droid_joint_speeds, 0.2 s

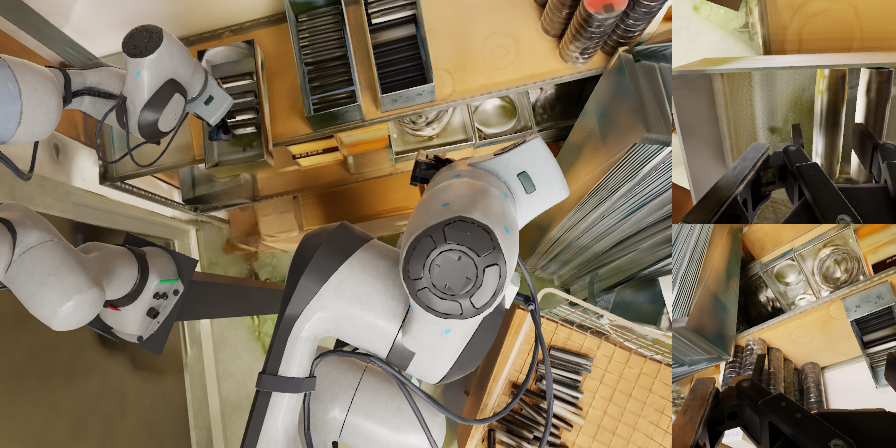R joints -1 -62 -9 -159 -5 126 -6, 352 -332 873, 47 1 -88, -3 100 -1, 87. L joints -21 1 10 -156 -7 157 59, 385 206 535, -3 -3 -100, 90 44 -4, 43. Camera 162 -320 1505, 9 22 -97, 35 -92 -17

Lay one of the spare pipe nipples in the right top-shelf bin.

[0.00, 0.00, 0.00, 0.00, 0.00, 0.00, 0.00, 0.00, -0.01, 0.13, -0.01, 0.01, -0.07, 0.10, 0.06, 0.50]
